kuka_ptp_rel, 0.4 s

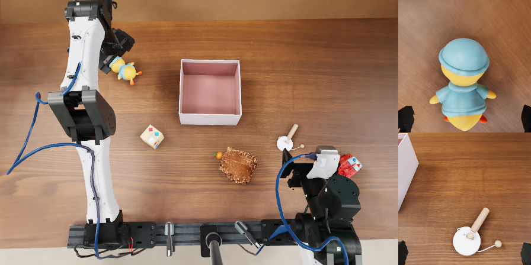R joints -3 1 9 -35 -3 1, 206 -254 129, 89 -1 -45, -3 -100 -4, 92. L joints 3 152 151 -79 -4 -49, 540 285 84, 17 6 -98, 78 -62 10, 86. Camera 61 29 780, 30 -1 -95, -2 -100 0

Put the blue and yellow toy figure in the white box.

L: PTP_REL {A1 0.27, A2 -1.74, A3 -13.07, A4 11.06, A5 0.15, A6 0.34}
L: GRIP(85.9)
